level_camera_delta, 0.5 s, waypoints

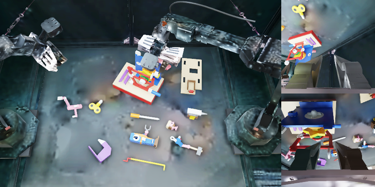R 60 790 501, -15 96 -24, 88 1 -47, 33. L -267 727 511, 47 79 39, -66 2 75, 25. Camera 961, 1 89 45, 100 -1 0

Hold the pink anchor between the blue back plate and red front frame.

R490499480498495501503 L500500500500500500501
